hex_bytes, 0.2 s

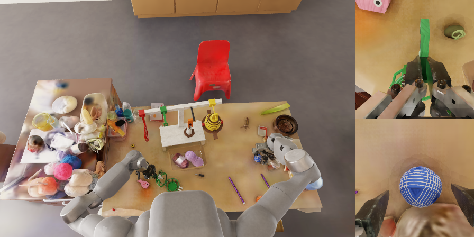R 542 1409 425, 0 100 0, -3 0 100, 79. L -151 1379 288, 29 95 -12, 39 0 92, 8. Camera 1451, -1 89 46, 100 1 0

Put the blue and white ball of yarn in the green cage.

7FE80183780080080018F800800800800800800FFF
